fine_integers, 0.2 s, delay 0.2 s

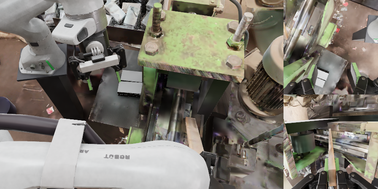R 494 -387 428, 25 59 -77, -26 -72 -64, 13. L 294 -125 409, 6 -34 -94, -98 -18 0, 74. Camera 347 -490 974, 7 48 -87, 99 -14 0
49390,-38744,42792,-24166,4414,-1981,1337,29429,-12477,40890,22164,-18557,3894,7415

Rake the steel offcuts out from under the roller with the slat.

51063,-33149,46100,-24674,4779,-1856,36,29441,-12479,40881,22183,-18548,3903,7486
